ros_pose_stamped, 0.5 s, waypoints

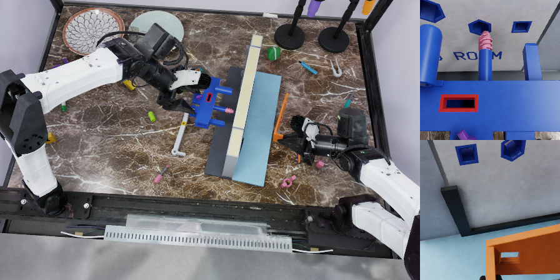R 199 -222 112, 26 86 -43, 95 -31 -4, 5. L 273 31 166, -11 -69 -71, -99 16 0, 59. Camera -156 -26 926, 39 1 -92, 6 -100 2
right_pose: {position: {x: 0.1993, y: -0.2222, z: 0.1121}, orientation: {x: -0.693, y: -0.486, z: -0.420, w: 0.327}}
right_gripper: {position: 0.0047}
left_pose: {position: {x: 0.2732, y: 0.0311, z: 0.1658}, orientation: {x: 0.600, y: -0.704, z: 0.247, w: 0.289}}
left_gripper: {position: 0.0591}

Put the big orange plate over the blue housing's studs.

right_pose: {position: {x: 0.1886, y: -0.1994, z: 0.1350}, orientation: {x: -0.612, y: -0.513, z: -0.460, w: 0.390}}
right_gripper: {position: 0.0000}
left_pose: {position: {x: 0.2747, y: 0.0300, z: 0.1663}, orientation: {x: 0.599, y: -0.704, z: 0.250, w: 0.287}}
left_gripper: {position: 0.0472}
